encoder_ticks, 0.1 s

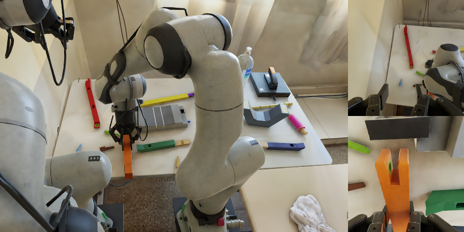R joints 21 23 11 -131 13 126 20, 310 63 32, -49 -2 -87, 4 -100 0, 31. L joints 10 -63 -4 -139 -5 101 2, 312 223 530, 42 4 -90, 9 -100 0, 48. Camera -317 -1 922, 66 -13 -74, -12 -99 7
2286,2307,2176,562,2200,3477,2272,31,2159,1335,2001,465,1996,3199,2073,48

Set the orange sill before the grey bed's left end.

2290,2322,2172,578,2192,3480,2271,0,2159,1335,2001,465,1996,3199,2073,48
